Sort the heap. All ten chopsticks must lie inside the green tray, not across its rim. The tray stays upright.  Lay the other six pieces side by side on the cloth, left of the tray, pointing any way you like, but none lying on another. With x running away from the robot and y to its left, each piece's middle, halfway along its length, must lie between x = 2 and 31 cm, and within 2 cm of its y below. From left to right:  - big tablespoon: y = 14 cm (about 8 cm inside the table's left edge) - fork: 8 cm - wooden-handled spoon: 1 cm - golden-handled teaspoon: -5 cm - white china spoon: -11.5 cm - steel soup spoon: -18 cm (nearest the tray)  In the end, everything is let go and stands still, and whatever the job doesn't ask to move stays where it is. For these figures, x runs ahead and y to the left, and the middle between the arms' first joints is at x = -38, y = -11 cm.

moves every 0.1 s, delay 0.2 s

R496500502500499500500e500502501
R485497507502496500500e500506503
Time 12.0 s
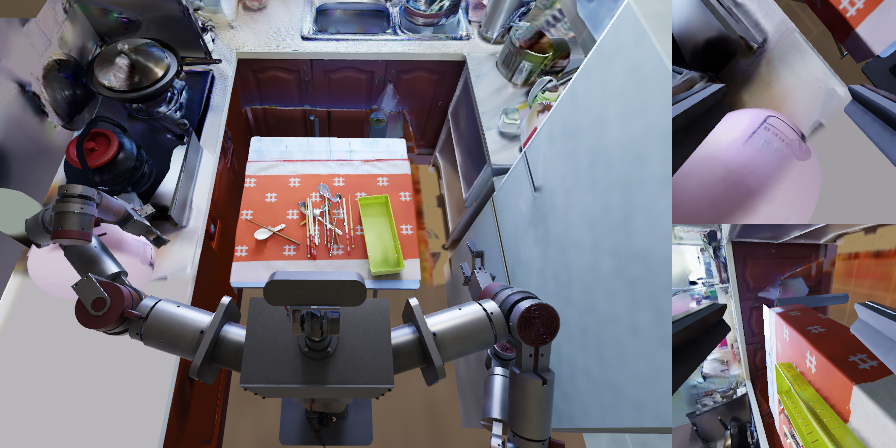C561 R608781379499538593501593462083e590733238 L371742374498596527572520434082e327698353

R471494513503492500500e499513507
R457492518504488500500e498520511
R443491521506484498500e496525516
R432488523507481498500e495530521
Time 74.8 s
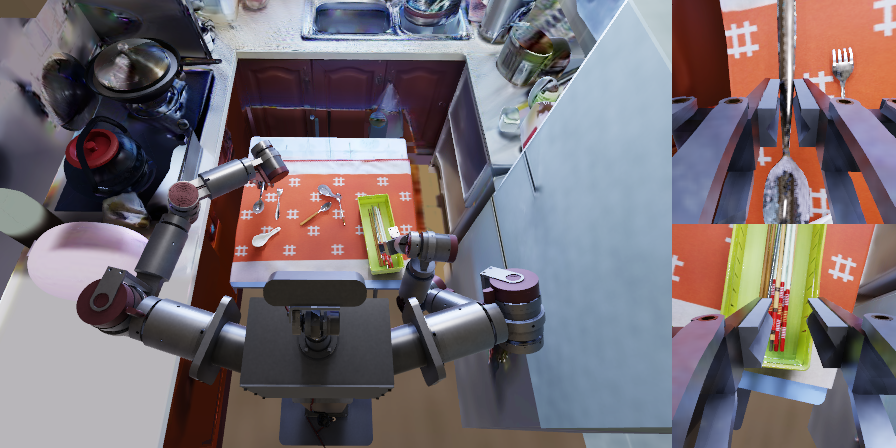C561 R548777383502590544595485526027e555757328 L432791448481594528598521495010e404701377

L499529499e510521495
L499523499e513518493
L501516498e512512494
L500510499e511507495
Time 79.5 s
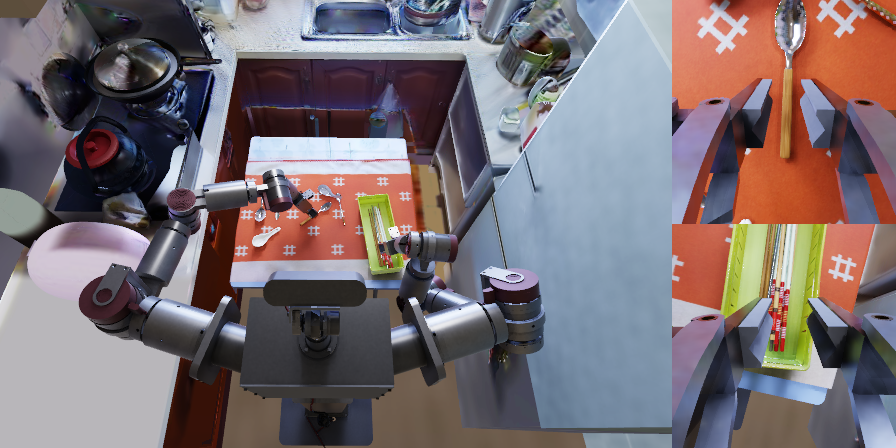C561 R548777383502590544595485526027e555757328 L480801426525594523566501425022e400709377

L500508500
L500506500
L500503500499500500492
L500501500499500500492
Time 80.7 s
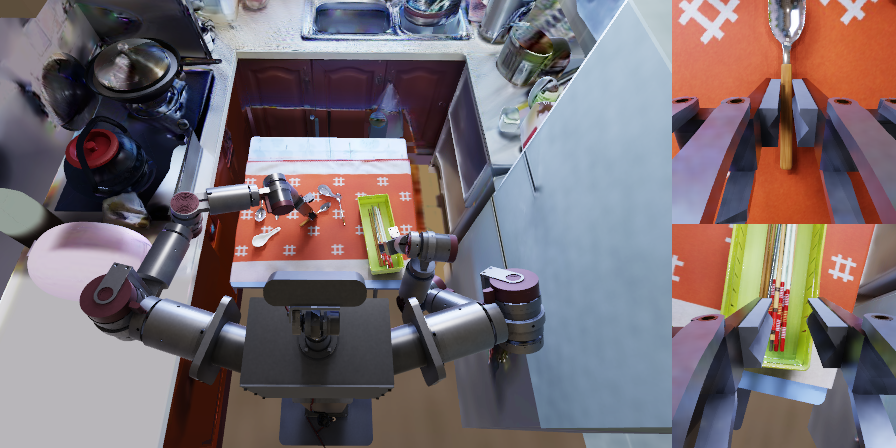C561 R548777383502590544595485526027e555757328 L480805425525594522566500425009e401711377

L500467502
L501472502
L501484501
L500494501
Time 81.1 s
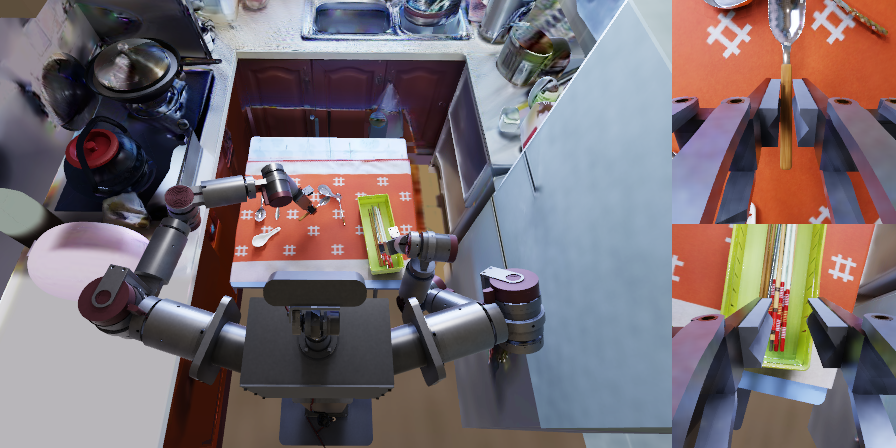C561 R548777383502590544595485526027e555757328 L479794425525594522566500425009e400705378

hold
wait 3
L496500502500495500492
L492500505500489500492
L485499510500480500492
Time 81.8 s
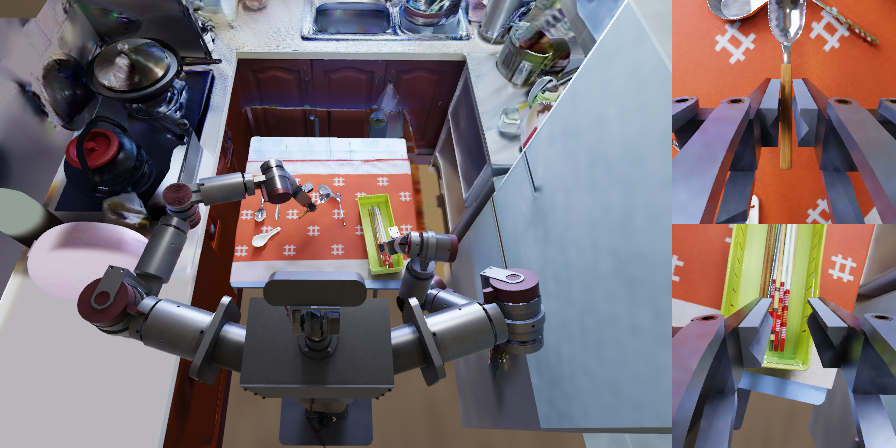C561 R548777383502590544595485526027e555757328 L480791426525594523566500425009e399703378

L480498513501473500492
L478498515501471501492
L477498515501470501492
L480500513501470500492
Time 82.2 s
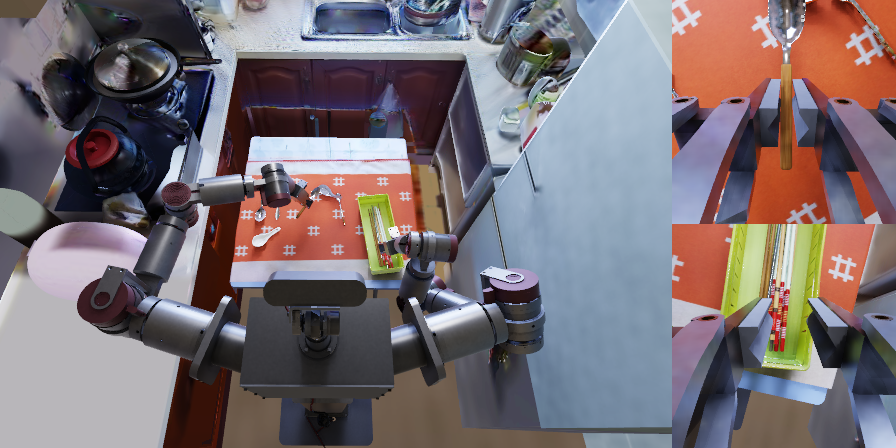C561 R548777383502590544595485526027e555757328 L473791430517594529588499453009e400702378

L482501512500472501492
L488505508500481501492
L494508504500488500492
L495520503500494500492
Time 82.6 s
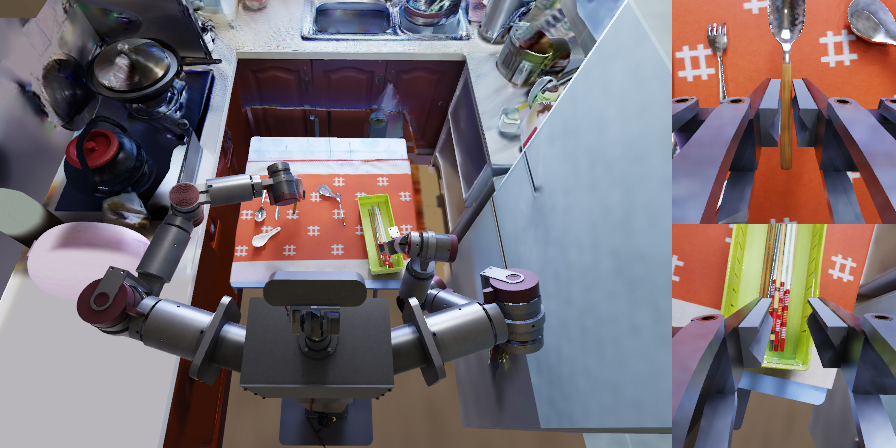C561 R548777383502590544595485526027e555757328 L464791436502594534600500494009e405702377

L497531501
L498530499
L499525499
L500516500
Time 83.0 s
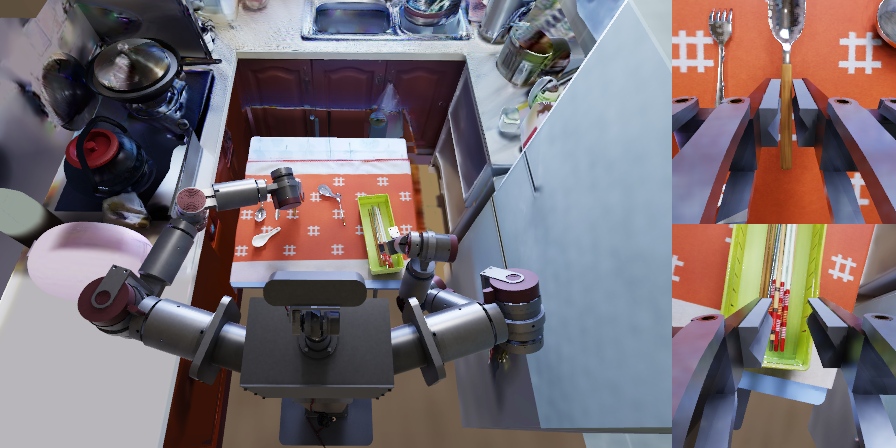C561 R548777383502590544595485526027e555757328 L463799437500594534600500502009e407706376

L500511499
L500505499500500500514
L500502500500500500514
L500500500500500500511
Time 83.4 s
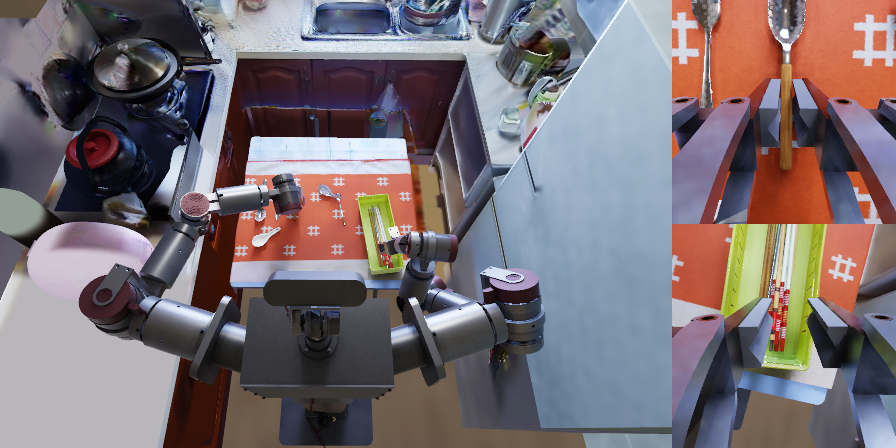C561 R548777383502590544595485526027e555757328 L463805437500594534600500502009e408709375

hold
hold
hold
hold
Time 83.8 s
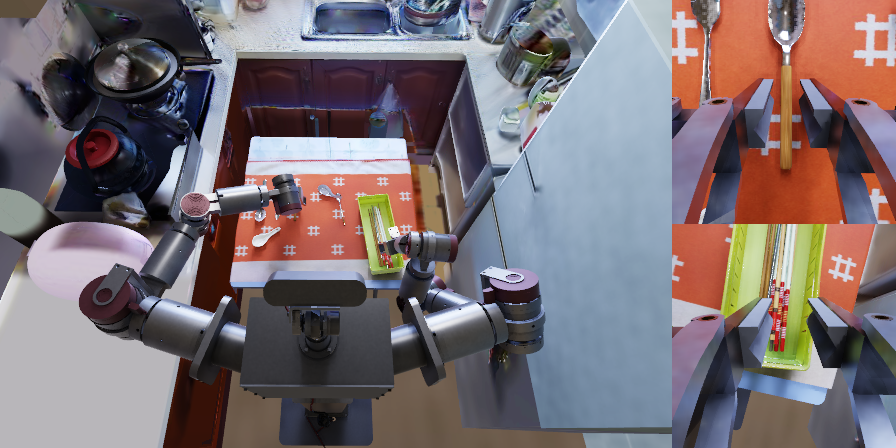C561 R548777383502590544595485526027e555757328 L463805437500594534600500502020e408710375

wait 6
R494502506500500501491 L500490500
R488503513501501502491 L500479500
R477507523501501503494 L499464501
R468510531501501503500 L498454500
R464512535501501503500 L483460493501502498500
R461512539502501504500 L468470486502504496500
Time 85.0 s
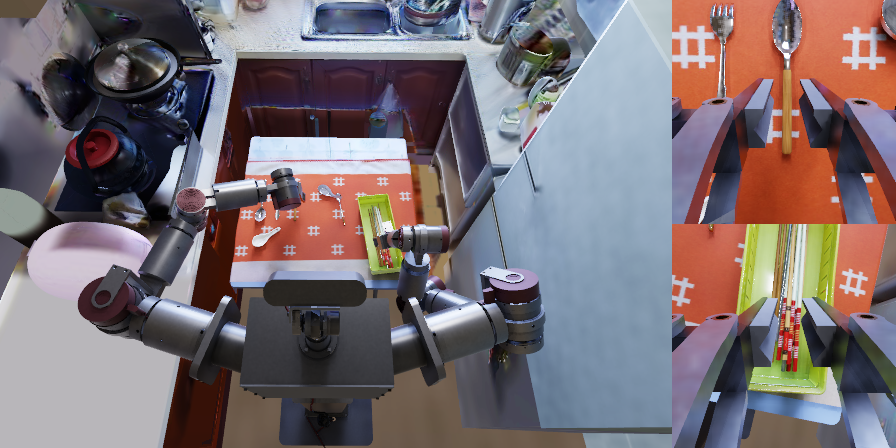C561 R541779391500589545597488523018e554757328 L462796437499594534600500502020e404705376

R460512540502502505500e502493519 L451476483503505495500
R461511539502502504500e502491523 L445479480503506494500
R463510541502501503500 L442479478503506494500
R463510539502501504500 L442480478503505494500
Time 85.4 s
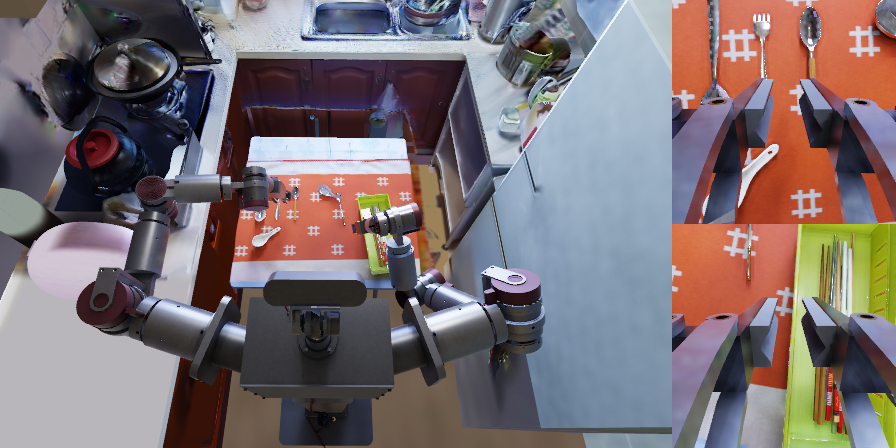C561 R523785406495588547598495520018e554754332 L449783429508593536600494494020e381698378

R472514528501501503500 L445482479502504494500
R480519519501501502500e509498516 L447482478502504495500
R491520509e516506513 L460487484501502496500
R502520505 L473492490501500497500e468509476
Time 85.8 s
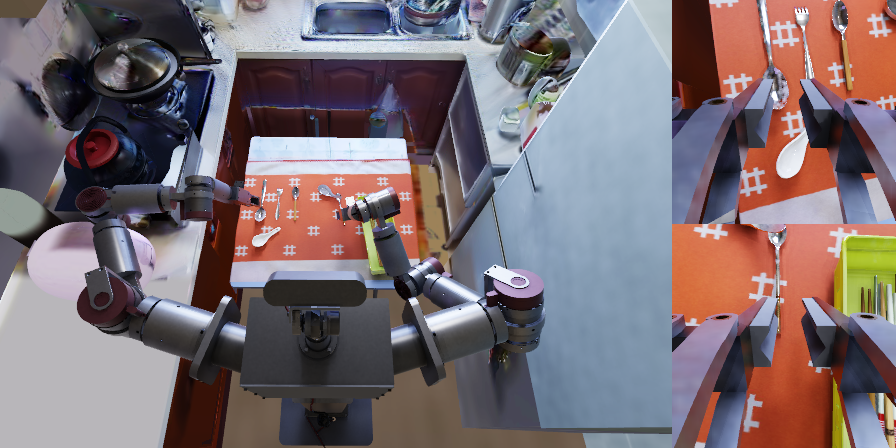C561 R510791420492587549598499517018e553750338 L427775419519590539598486484020e349699370

R502512501 L487496495e485508488
R501505499 L495501498
hold
hold
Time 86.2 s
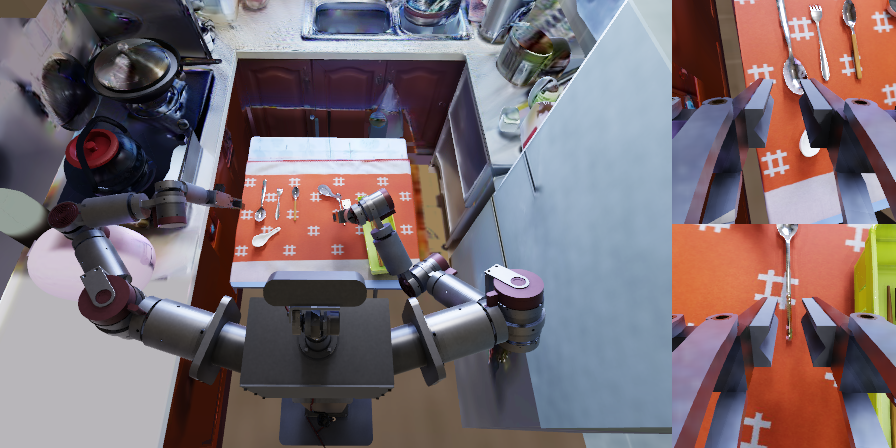C561 R509797421492586550598499517018e556752341 L418771415523589539597483483020e337701362

hold
R499500508
R497500517
R497502519
R497506517e507494516
R498512510e510499512
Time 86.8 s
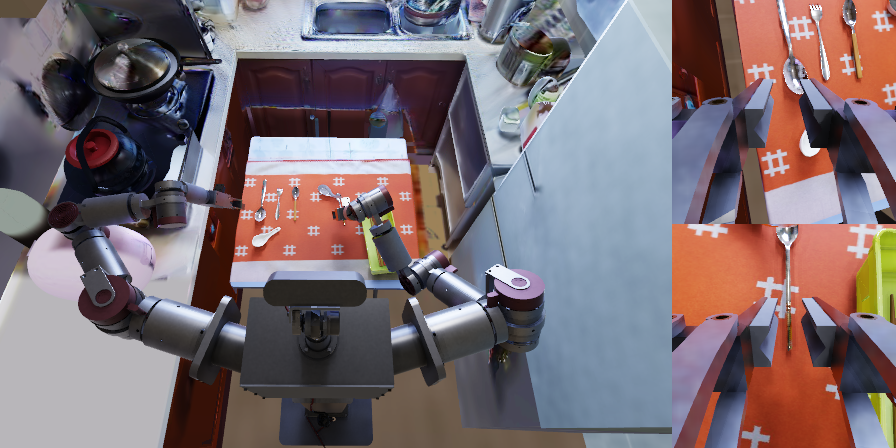C561 R508798425492587549598499518018e556750343 L418772415523589539597483483020e337701362

R501513506
R501512501
R501510499
R500508499
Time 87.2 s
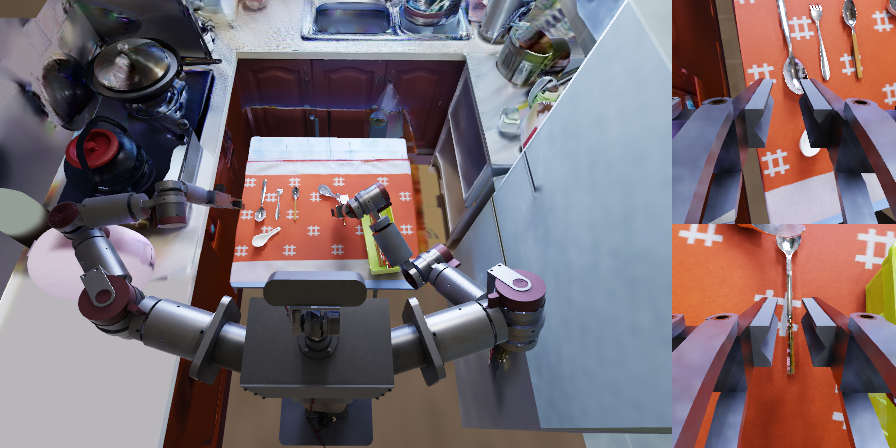C561 R507801429492586550598499517018e559749346 L418772415523589539597483483020e337701362

R500506500
R500503500500500500482e506501505
R500501500500500500482e505501505
R502500501500500500492
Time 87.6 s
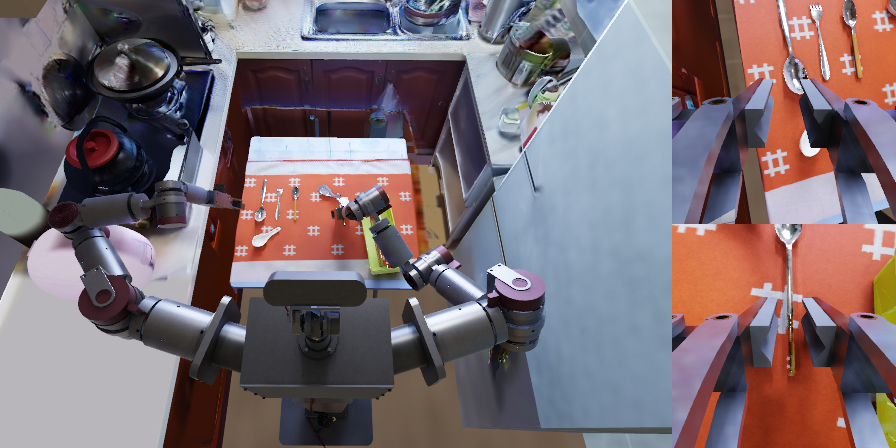C561 R507805429492586550598500517013e559751346 L418772415523589539597483483021e337701362

R501500500
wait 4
R500495500
R500491500
R504485501
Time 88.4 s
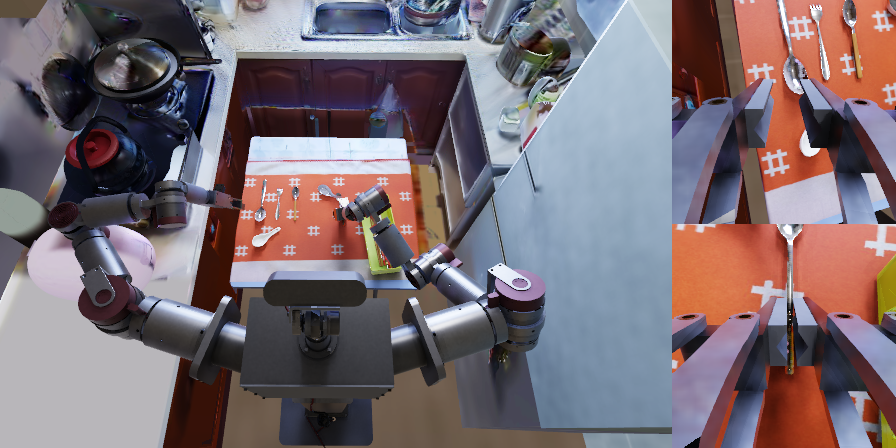C561 R507805428492587549599500517004e560751347 L418772415523589539597483483021e337701362

R508480502
R513476504
R515473504
R513477503
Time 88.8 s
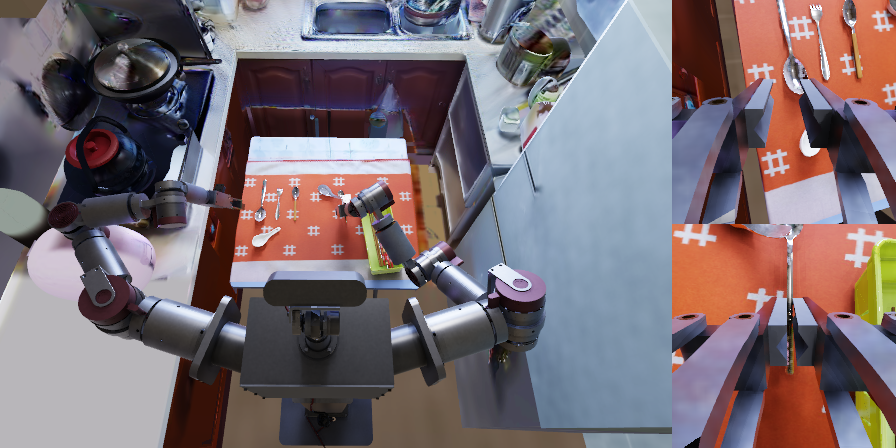C561 R510799429492587549599499517004e561749349 L418772415523589539597483483021e337701362

R510482503e508495511
R505490502e506497508
R502496502
hold
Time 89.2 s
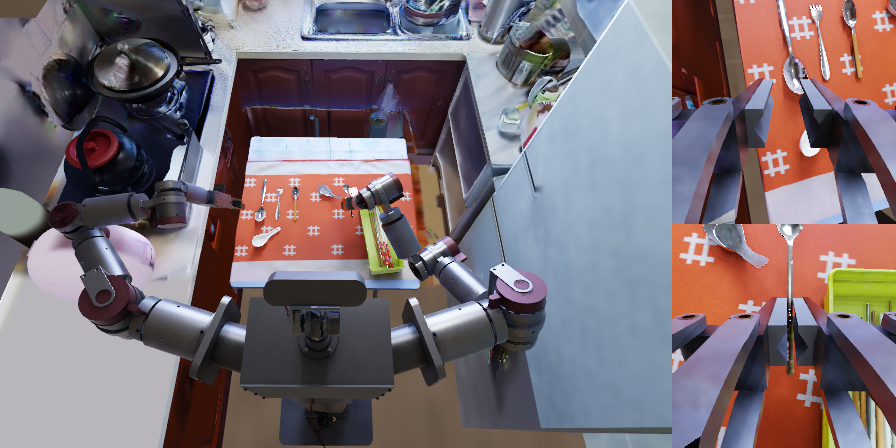C561 R515791430492587549599500517004e563748352 L418772415523589539597483483021e337701362

hold
R490499501500500502496
R479499502499501505496
R461497505499502509496
R446496506499503512496
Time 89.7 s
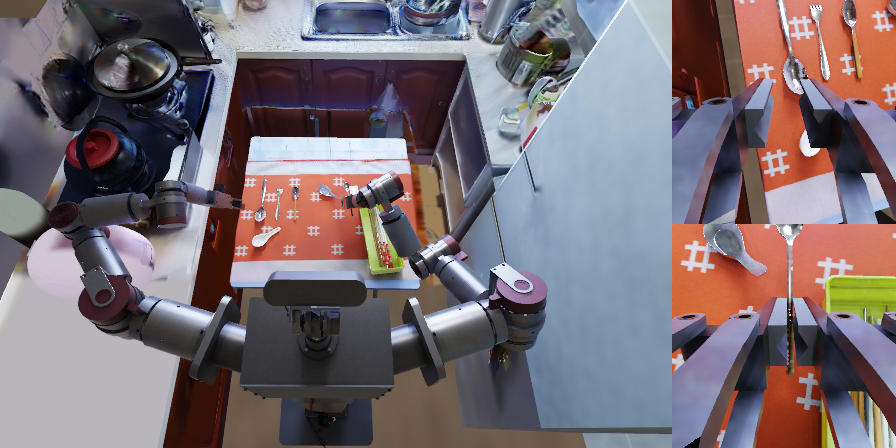C561 R513790431491587549599501516004e562746353 L418772415523589539597483483021e337701362

R439495506499503514496
R437494506499502514496
R448501505499501512496
R460508503499501509496
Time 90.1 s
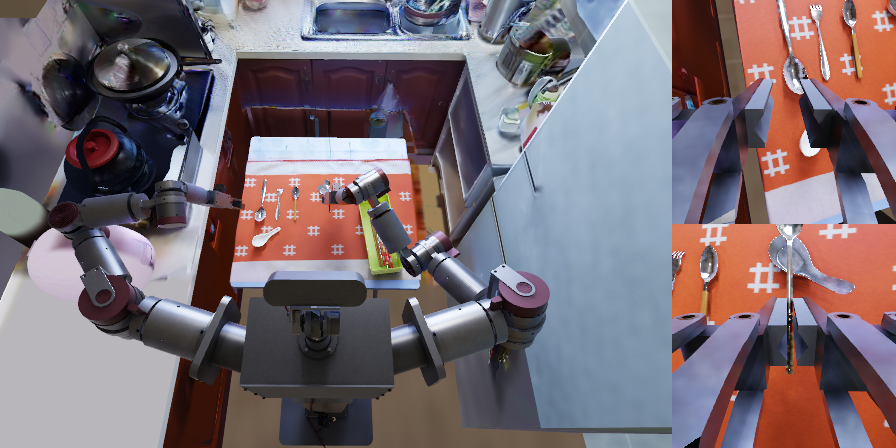C561 R492790434478585548598519511004e556741353 L418772415523589539597483483021e337701362

R479522501499501505496
R492530500
R499529499
R500521499
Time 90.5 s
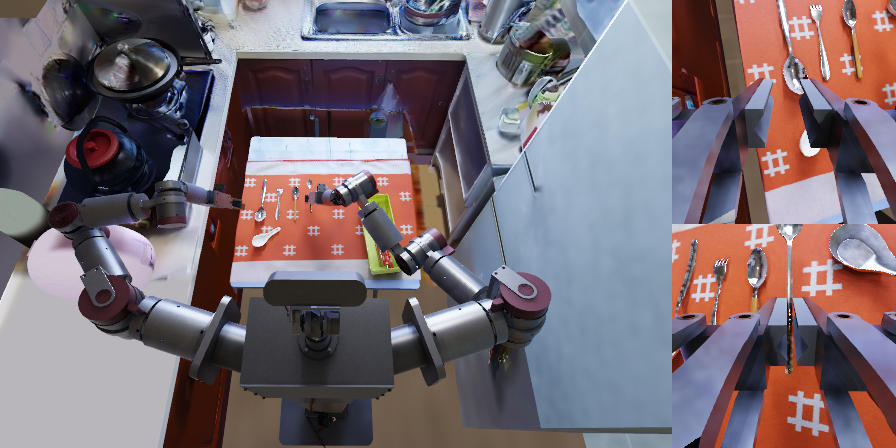C561 R478793435469582548595530509004e552737352 L418772415523589539597483483021e337701362

R500514499
R500511499
R500505499500500500514
R500502499500500500514
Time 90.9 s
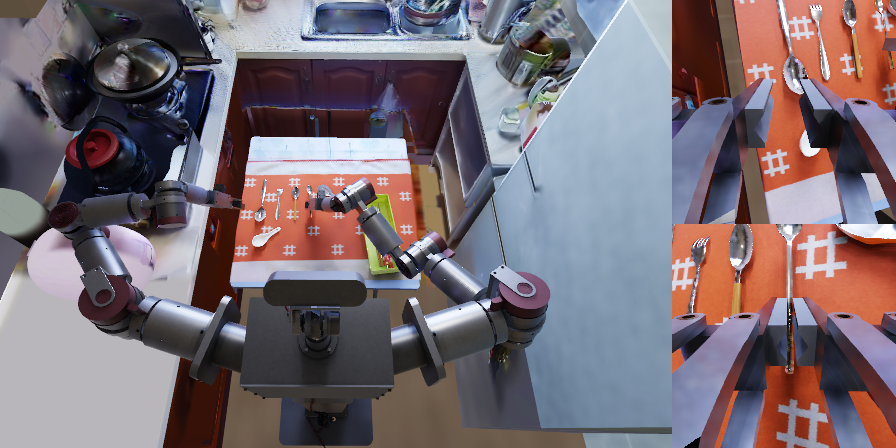C561 R478803435469582548595530510004e552739351 L418772415523589539597483483021e337701362

R500501500500500500511
hold
hold
hold
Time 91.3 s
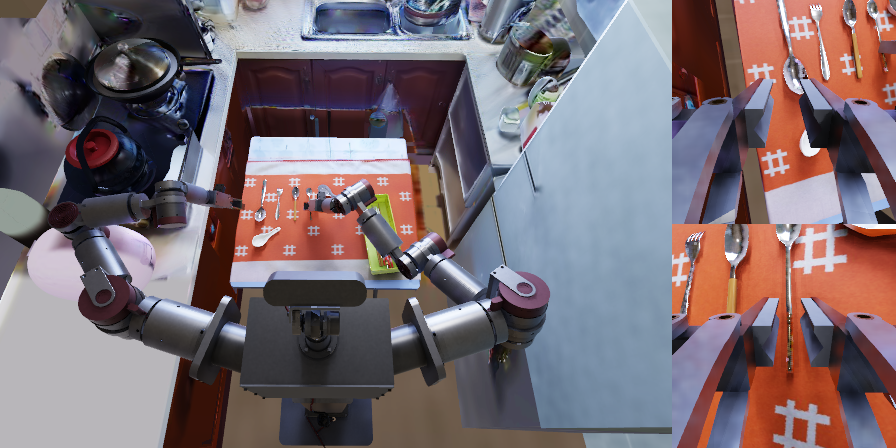C561 R478804434469582548595530509017e553740350 L418772415523589539597483483021e337701362

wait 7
R499489500
R499479500
R500466501
R502459501
R506469502501496498515
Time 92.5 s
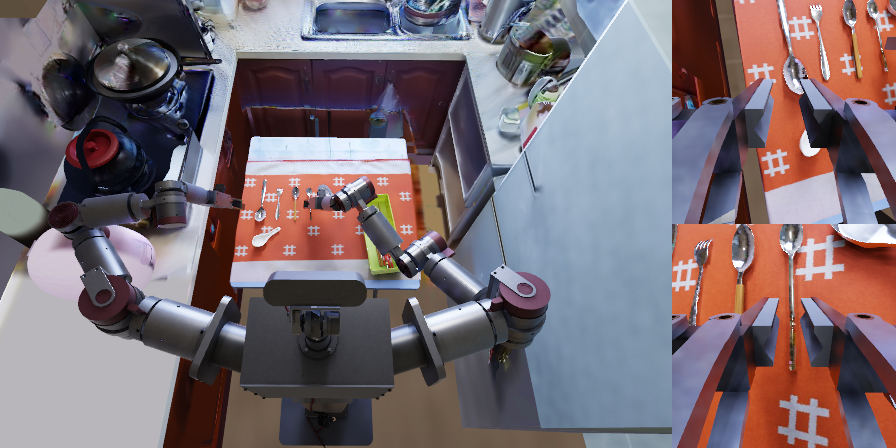C561 R478799434469583547595530509017e552738351 L418772415523589539597483483021e337701362

R510480504502493496515
R522490507504486493509
R531495509505478489500
R539500510505476488500
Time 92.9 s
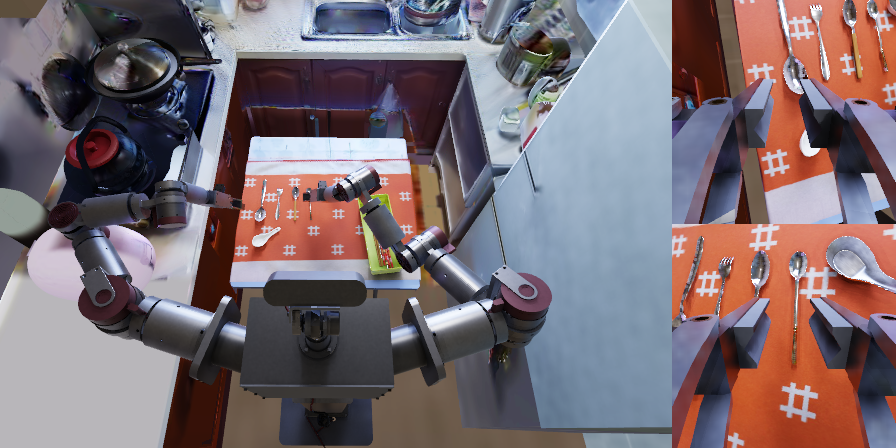C561 R481787435469583547595525519030e553736354 L418772415523589539597483483021e337701362

R540498511506475488500
R540499511506476488500
R538499511505477488500
R528501508504484491500
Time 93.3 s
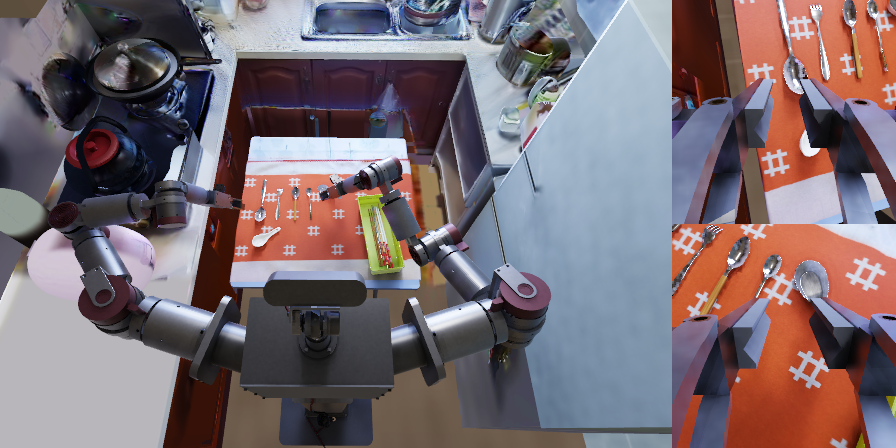C561 R495785439467585542583505556031e563738360 L418772415523589539597483483021e337701362

R519502506503490495500
R510509503501495497500
R505515502e498507494
R502510500e496506494
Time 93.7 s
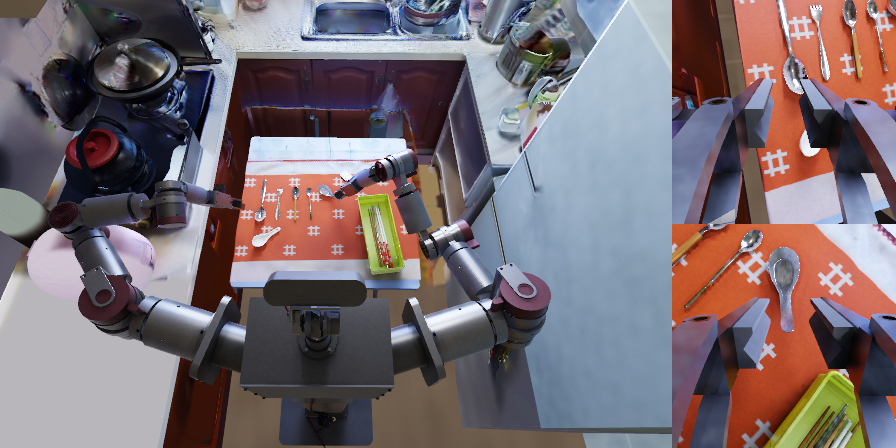C561 R505786442467586539568493573031e570739363 L418772415523589539597483483021e337701362

R500505498
hold
hold
hold
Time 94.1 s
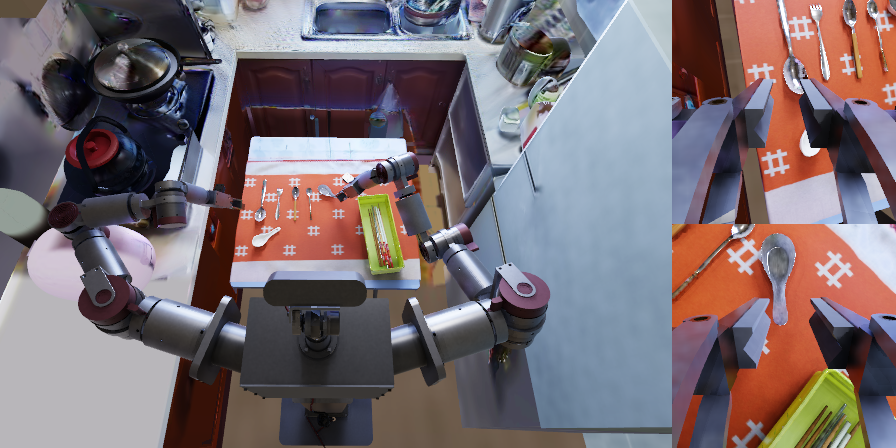C561 R507789442469587539568492573031e569740362 L418772415523589539597483483021e337701362

R491501505
R482501511500499501500
R483505510
R490512506
R496518502
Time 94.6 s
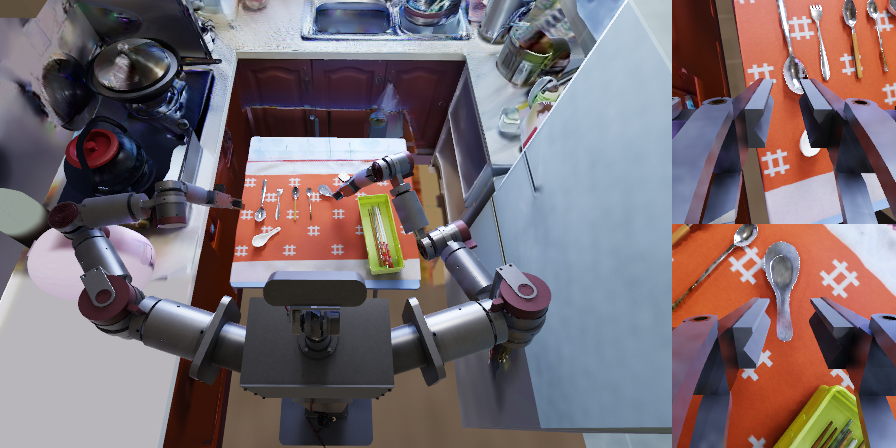C561 R504791444468587538568493573031e568738363 L418772415523589539597483483021e337701362

R498519500
R500518499
R500516499
R500512500e496503495
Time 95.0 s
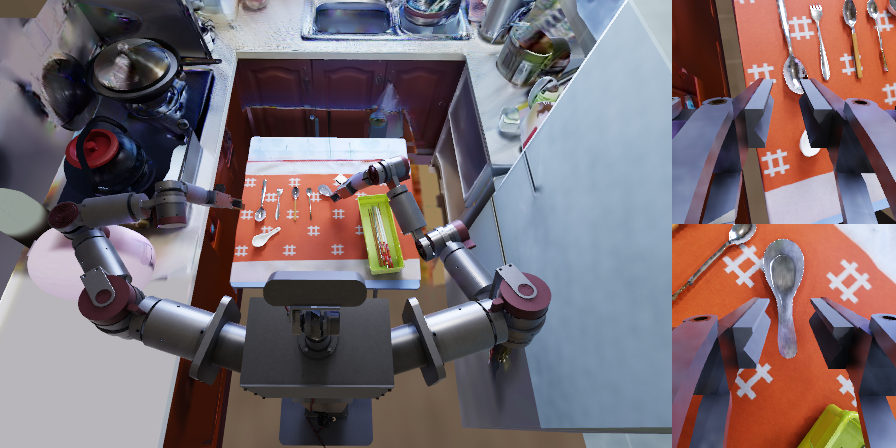C561 R501797446467586539568492573031e567738362 L418772415523589539597483483021e337701362

R500508499e495502495
R499504499500500500495
R500501499500500500495
R500500500500500500490
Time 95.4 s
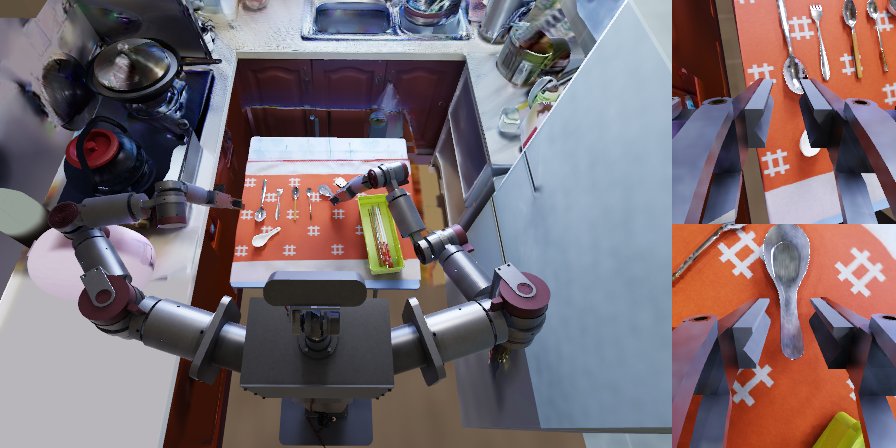C561 R501801446467586539567493573030e566739361 L418772415523589539597483483021e337701362

R500500500500500500492
R500500500500500500476
R500500500500500500480
R500500500500500500489
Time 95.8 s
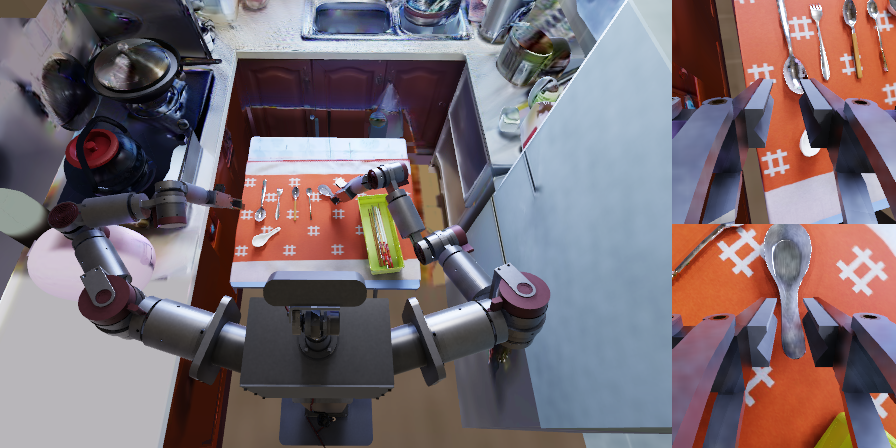C561 R501802446467586539567493574016e566739360 L418772415523589539597483483021e337701362

R500499500500500500489
R500494500500500500489
R500488500
R500477500
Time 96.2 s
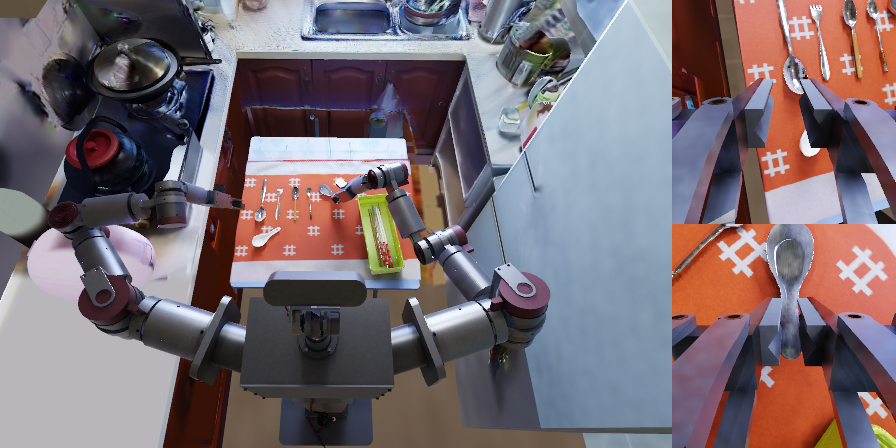C561 R501802446467586539567493574011e566739361 L418772415523589539597483483021e337701362

R500468501
R500467502
R500471501
R499484501
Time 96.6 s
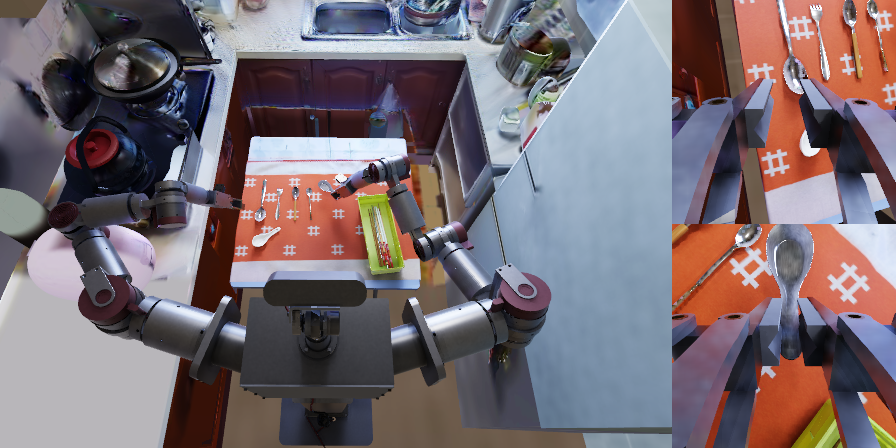C561 R501792445467587538567493574011e565736362 L418772415523589539597483483021e337701362

R498495500
hold
hold
hold
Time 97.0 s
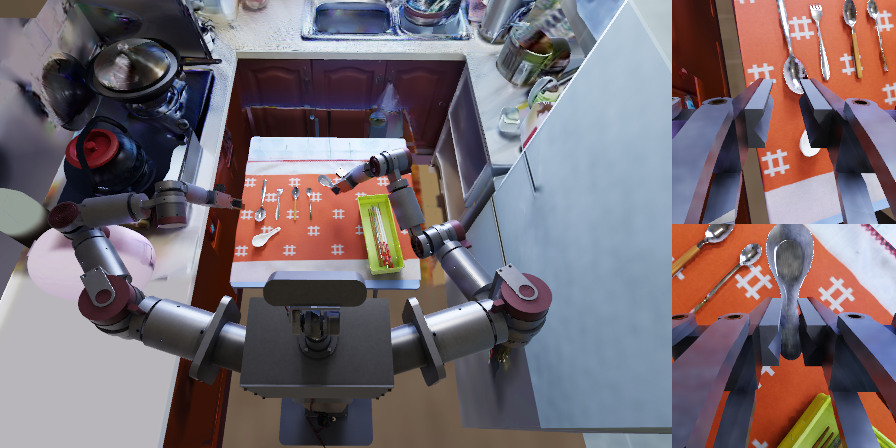C561 R501786446467586539567493573011e563734362 L418772415523589539597483483021e337701362

R502500497499506501490
R504499495499512501490
R507500490499519502490
R509500487499526503490
